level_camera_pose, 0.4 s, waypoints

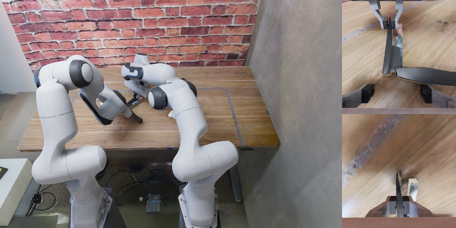R -227 1070 1130, -21 94 -26, 78 0 -63, 10. L -301 1082 1009, 25 92 30, 77 0 -64, 77. Camera 1113, 0 74 67, 100 0 0
R443767532479594474578500437010 L425771502525592530577500436077

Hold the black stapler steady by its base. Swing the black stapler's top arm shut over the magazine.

R443767533479594474578500437000 L433771513525592531577500437078
